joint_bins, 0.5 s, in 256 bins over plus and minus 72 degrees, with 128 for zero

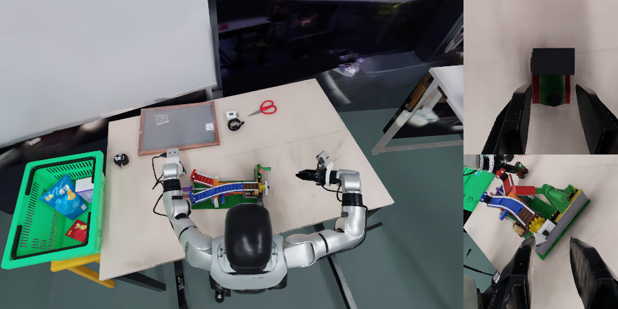R joints -39 -72 16 23 58 56 75, 301 -206 176, 32 85 -42, 62 -53 -58, 30. L joints -59 42 -7 48 -27 71 -10, 398 288 45, 50 5 -87, 12 -99 2, 36. Camera -153 31 1095, 51 2 -86, -1 -100 -2

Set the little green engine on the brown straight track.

128 128 128 128 128 128 128 92 129 128 130 125 128 129 130 0
